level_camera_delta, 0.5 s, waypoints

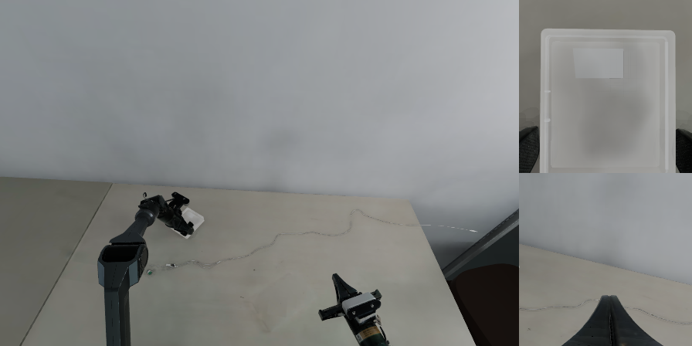R 231 707 289, -29 12 95, 95 -5 30, 0. L -284 932 591, 20 94 26, 83 -2 -56, 99. Camera 964, 2 72 69, 100 -3 0

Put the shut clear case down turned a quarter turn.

R500500500 L493443469517500500501
